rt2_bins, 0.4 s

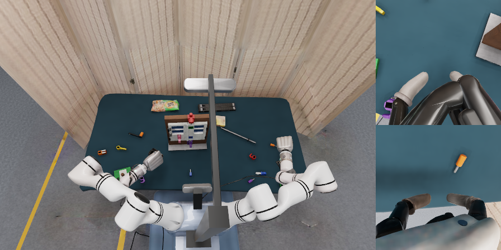R 383 -529 107, 13 -39 -91, 99 0 14, 25, tips 14 95 118, 4 121 150, -8 78 94, -25 82 77, -43 76 77. L 340 234 126, 43 14 -89, 38 -93 3, 31, tips 19 94 118, 44 121 142, 34 75 79, 51 74 70, 61 80 51. Camera -129 49 1255, 51 -2 -86, -2 -100 0

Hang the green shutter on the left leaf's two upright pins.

0 128 128 128 128 128 128 193 128 128 128 128 128 128 128 128 128 128 128 128 128 128 128 115 159 114 134 121 154 180 128 128 128 128 128 128 128 128 128 128 128 128 128 128 128
